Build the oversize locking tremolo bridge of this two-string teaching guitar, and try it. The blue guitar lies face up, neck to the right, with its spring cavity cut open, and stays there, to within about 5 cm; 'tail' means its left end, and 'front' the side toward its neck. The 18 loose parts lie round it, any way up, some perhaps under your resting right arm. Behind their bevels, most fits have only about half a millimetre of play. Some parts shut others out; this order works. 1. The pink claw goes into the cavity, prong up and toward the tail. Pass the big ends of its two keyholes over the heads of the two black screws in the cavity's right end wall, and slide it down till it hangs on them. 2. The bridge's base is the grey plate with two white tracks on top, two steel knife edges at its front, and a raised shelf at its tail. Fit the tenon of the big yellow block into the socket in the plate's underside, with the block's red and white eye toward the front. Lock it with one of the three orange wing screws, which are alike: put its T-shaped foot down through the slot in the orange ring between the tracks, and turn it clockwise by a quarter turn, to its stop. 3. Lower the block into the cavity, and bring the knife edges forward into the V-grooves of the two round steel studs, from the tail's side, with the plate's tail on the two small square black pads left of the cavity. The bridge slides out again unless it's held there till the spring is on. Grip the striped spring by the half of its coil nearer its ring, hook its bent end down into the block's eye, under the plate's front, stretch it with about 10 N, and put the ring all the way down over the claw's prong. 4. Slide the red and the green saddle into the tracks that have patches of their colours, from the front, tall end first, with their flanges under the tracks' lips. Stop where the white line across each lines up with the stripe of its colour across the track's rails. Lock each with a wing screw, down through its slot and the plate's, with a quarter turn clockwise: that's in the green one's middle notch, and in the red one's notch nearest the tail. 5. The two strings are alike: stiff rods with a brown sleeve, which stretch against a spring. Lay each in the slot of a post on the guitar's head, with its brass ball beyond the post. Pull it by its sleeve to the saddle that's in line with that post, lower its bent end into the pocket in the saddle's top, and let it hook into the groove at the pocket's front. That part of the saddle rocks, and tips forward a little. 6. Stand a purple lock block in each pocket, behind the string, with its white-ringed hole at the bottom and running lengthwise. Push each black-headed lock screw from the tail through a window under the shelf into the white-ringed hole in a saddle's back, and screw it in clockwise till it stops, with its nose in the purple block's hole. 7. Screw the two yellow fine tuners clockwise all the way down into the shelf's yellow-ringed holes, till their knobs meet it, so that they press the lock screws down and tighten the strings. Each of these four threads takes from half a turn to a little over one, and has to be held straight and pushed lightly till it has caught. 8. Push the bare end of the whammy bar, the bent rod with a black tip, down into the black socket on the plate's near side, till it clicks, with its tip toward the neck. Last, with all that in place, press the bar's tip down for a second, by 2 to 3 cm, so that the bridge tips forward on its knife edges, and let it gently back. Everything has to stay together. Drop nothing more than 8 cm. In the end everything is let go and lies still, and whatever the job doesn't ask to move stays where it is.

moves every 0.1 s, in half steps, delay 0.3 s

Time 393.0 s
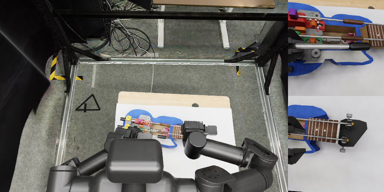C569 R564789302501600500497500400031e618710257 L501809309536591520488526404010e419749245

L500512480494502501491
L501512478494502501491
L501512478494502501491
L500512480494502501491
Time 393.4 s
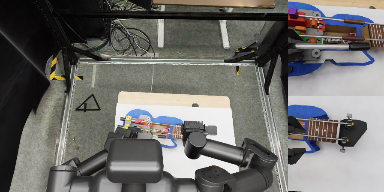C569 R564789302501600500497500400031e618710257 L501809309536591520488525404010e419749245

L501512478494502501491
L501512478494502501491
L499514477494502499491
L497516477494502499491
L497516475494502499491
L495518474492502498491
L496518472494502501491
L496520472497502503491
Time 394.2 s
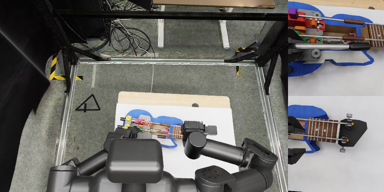C569 R564789302501600500497500400031e618710257 L501810309537591520488526404010e419749244

L496520472493502505491
L496520472489502506491
L496520472489500506491
L496520472491500502491
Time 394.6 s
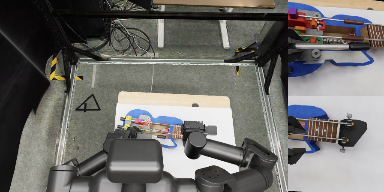C569 R564789302501600500497500400031e618710257 L501810309538590521488527405010e418749243

L496520472493502503491
L496520472493502503491
L496520472491502502491
L496520472491502502491
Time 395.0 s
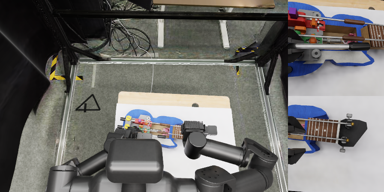C569 R564789302501600500497500400031e618710257 L501810309537591520488526404010e418749244

L496520472491502502491
L496520472491502502491
L496520472491502502491
L496520472491502502491
L496520472492502500491
L496520472492502500491
L494522472492502498491
L494522472492502498491
L494522470493502503491
L494522470495500505491
L496522472490500506491
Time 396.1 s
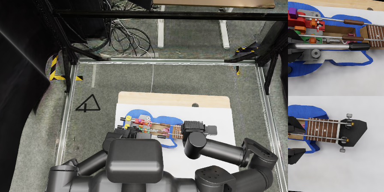C569 R564789302501600500497500400031e618710257 L501810309539590520488527404010e418749243

L496522472486500507491
L494522472489502506491
L494522470493502503491
L494522470493502503491
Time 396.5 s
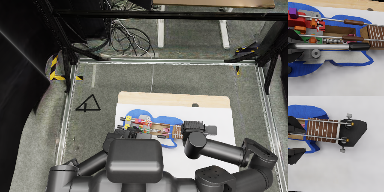C569 R564789302501600500497500400031e618710257 L501810309538590520489526404010e418749243

L494522470491502502491
L494522472491502502491
L494522472491502502491
L494522470491502502491
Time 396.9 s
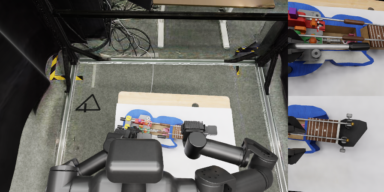C569 R564789302501600500497500400031e618710257 L501810309538590521488527404010e418749244

L494522470491502502491
L494522472491502502491
L494522472491502504491
L494522470491500504491
L494522470491500504514
